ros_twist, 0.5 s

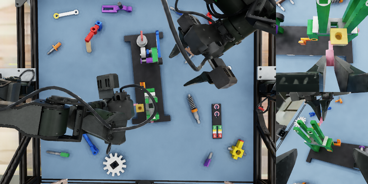R 53 -91 254, -50 62 -61, 87 39 -31, 80. L -48 54 160, 6 -51 -86, -99 -11 0, 11. Camera 4 2 697, -2 3 -100, 0 -100 -3

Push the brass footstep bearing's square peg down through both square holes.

right_twist: {linear: {x: 0.000, y: 0.000, z: 0.000}, angular: {x: 0.00, y: 0.00, z: 0.00}}
right_gripper: {position: 0.080}
left_twist: {linear: {x: 0.001, y: -0.011, z: -0.001}, angular: {x: 0.00, y: 0.00, z: -0.01}}
left_gripper: {position: 0.000}
